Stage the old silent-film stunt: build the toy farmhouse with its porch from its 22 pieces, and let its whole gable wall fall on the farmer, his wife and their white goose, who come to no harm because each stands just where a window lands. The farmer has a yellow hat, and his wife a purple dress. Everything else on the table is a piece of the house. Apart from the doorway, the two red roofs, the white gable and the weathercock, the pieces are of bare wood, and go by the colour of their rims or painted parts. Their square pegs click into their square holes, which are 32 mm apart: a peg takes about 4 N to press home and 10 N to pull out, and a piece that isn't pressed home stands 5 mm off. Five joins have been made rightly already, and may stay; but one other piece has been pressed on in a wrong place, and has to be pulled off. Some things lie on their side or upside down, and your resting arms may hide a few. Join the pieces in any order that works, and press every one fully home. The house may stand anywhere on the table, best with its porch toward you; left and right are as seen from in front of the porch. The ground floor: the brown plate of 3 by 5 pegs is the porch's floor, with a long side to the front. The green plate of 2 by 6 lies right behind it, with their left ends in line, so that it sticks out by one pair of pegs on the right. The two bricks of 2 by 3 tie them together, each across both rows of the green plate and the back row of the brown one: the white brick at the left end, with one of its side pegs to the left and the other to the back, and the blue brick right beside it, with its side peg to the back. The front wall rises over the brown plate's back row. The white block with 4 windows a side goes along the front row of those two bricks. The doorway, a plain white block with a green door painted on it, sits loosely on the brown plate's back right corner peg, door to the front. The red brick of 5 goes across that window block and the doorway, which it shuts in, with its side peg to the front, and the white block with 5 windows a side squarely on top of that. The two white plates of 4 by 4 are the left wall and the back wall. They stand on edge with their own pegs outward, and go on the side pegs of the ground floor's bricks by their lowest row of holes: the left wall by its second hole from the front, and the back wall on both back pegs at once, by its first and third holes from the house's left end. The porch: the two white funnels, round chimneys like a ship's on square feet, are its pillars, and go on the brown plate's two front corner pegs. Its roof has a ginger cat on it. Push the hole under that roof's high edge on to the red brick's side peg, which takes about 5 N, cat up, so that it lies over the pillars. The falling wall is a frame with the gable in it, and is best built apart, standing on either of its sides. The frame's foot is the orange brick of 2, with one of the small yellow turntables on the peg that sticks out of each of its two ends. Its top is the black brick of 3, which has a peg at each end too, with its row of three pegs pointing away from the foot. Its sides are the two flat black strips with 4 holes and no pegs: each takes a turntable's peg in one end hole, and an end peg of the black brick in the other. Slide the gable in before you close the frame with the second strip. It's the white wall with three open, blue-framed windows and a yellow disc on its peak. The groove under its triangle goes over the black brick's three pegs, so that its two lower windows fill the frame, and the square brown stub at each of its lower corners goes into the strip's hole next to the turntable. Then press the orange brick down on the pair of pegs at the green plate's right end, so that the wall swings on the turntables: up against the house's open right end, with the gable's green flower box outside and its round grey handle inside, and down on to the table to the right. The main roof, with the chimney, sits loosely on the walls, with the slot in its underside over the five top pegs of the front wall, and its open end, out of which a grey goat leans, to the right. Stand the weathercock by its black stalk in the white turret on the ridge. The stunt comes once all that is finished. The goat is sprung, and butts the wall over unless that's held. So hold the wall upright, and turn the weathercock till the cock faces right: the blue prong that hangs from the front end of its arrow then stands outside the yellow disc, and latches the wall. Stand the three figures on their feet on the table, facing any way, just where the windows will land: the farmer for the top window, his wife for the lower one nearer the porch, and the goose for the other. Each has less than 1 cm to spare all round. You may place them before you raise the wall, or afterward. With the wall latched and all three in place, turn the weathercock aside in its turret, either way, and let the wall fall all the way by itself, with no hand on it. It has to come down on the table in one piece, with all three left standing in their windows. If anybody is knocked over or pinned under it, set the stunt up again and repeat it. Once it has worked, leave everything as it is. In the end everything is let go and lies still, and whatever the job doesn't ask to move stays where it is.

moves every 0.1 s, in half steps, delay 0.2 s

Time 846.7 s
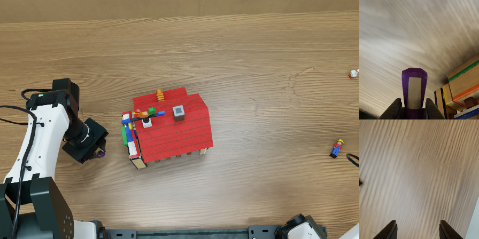C570 R620681269539591515536501407034 L446700298526595484556499583018

L552530563490458472490
L537528531489470480490
L530530506488480486490
L517518496490486492490
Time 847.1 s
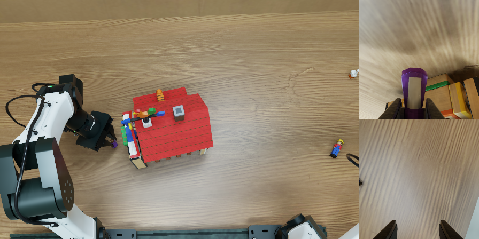C570 R620681269539591515536501407034 L451709307542590486536498593018

L508512492492490494490
L504504500497496497490
L506500502501500498490
L504500502
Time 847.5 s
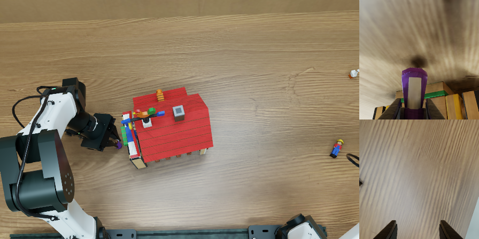C570 R620681269539591515536501407034 L453713307547587485529501596018

L504500500
L504500500
L504498502
L506498502
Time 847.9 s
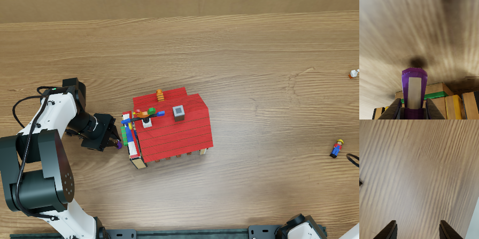C570 R620681269539591515536501407034 L453713307547587485529501596018

L506498502
L504498502
L504498502
L506498502
L506498502
L506498502
L504498502
L504498502
L504498502
L504498502
L504498502
L504498502
hold
L503502503499500497490
L503506503498500495490
L503506503
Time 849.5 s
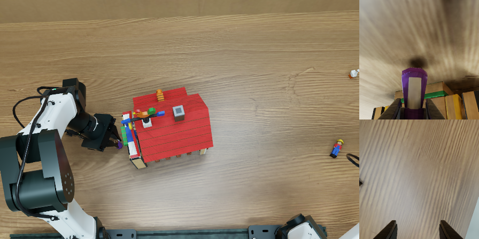C570 R620681269539591515536501407034 L454713307548587486528500596018

L502504505
L500498506
L500498506
L498498506
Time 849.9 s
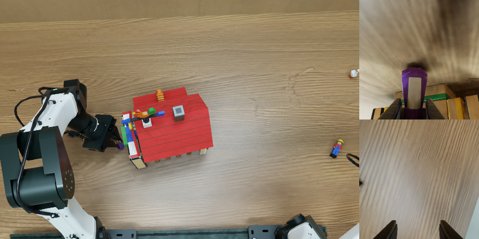C570 R620681269539591515536501407034 L455714307550585484528502596018

L498498506
L498498506
L497500507
L497500507
L498498506
L498498506
L498498506
L497498507
L498498506
L497498507
L497498507
L497498507
L497498507
L497498507
L499498508
L497498507
